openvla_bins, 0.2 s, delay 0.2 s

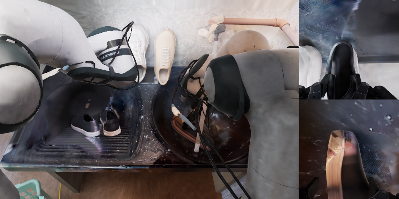R 193 132 981, -32 74 59, 60 -33 73, 89. L -173 -159 876, 9 -8 99, -99 -10 8, 52. Camera 707, 2 -61 -79

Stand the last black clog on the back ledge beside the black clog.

128 128 128 128 128 128 254 128 128 129 128 128 128 35
